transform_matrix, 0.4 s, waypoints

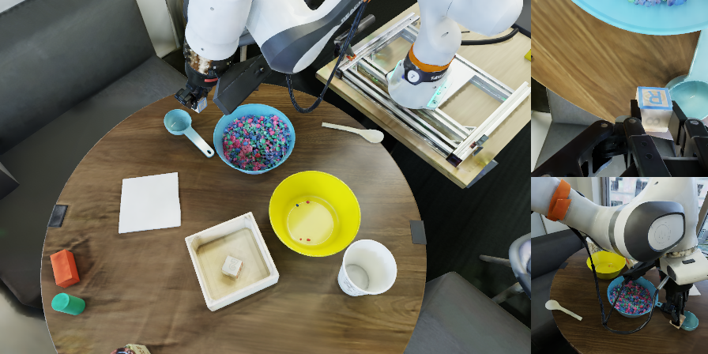R 624 -226 78, 8 -32 -94, 98 20 1, 29. Camera 857 247 677, -32 -34 -89, -74 67 1
matrix: -0.189 0.979 0.079 0.624 0.924 0.204 -0.324 -0.226 -0.333 0.012 -0.943 0.078; gripper: 0.029

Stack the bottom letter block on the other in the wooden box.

matrix: -0.640 0.732 0.235 0.668 0.688 0.682 -0.249 -0.136 -0.342 0.002 -0.940 0.112; gripper: 0.000
